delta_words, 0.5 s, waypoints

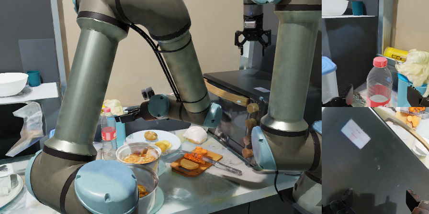R 392 204 1226, 13 98 15, -91 6 41, 82. L -153 424 1070, -82 33 46, 49 0 87, 82. Camera 645, 0 34 94, 100 0 0

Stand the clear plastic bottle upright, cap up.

R right 0 L right 3 up 7 near 1 tipaway 0 open 1
